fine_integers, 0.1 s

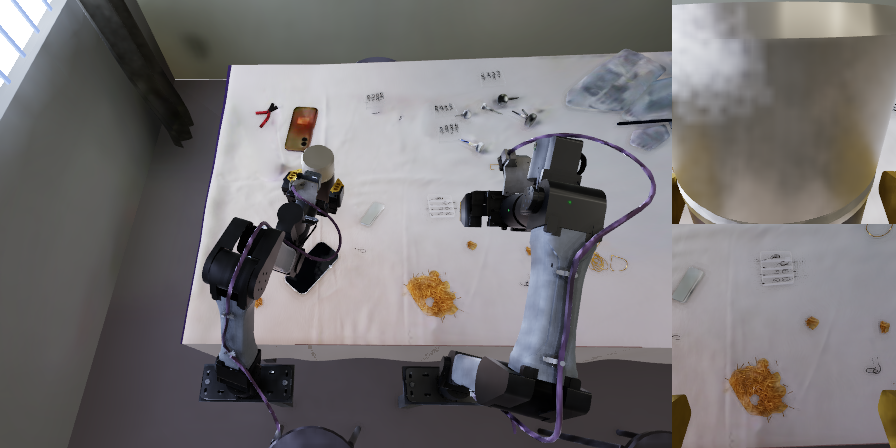R 280 -277 313, 47 0 -88, -2 -100 -2, 93. L 476 78 139, 96 -30 1, -30 -96 0, 93. Camera -82 14 950, 46 2 -89, 1 -100 -1
28006,-27716,31270,-30363,388,-7622,9300,47587,7823,13935,20508,-3049,20651,9300

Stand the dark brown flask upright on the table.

28005,-27715,31274,-30363,387,-7624,9300,48485,7679,13468,20824,-3147,20411,9300
